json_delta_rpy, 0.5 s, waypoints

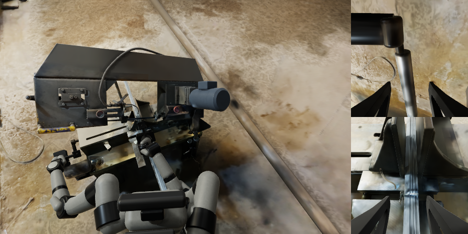R 495 107 628, 77 27 -58, 34 -94 0, 43. L 398 609 494, 36 22 -91, -86 -31 -42, 46. Camera -110 -49 1725, 54 -3 -84, -4 -100 1

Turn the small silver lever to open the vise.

{"right": {"position": {"x": -0.1, "y": 0.8, "z": -0.9}, "rotation": {"roll": 0.1, "pitch": 0.0, "yaw": 0.1}, "grip": 0.49}, "left": {"position": {"x": 0.9, "y": -2.2, "z": -1.9}, "rotation": {"roll": -0.1, "pitch": -0.2, "yaw": -0.3}, "grip": 0.28}}
